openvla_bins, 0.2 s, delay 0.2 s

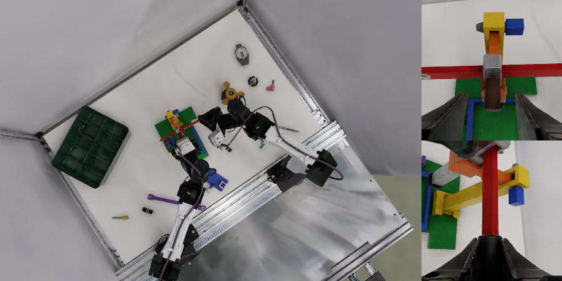R -35 -79 1183, -92 15 35, -36 -69 -63, 20. L -112 -6 1170, -43 -84 34, 89 -45 2, 42. Camera 1425, 0 -8 -100

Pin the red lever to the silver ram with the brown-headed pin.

128 128 128 127 129 128 0 133 136 118 129 128 127 128
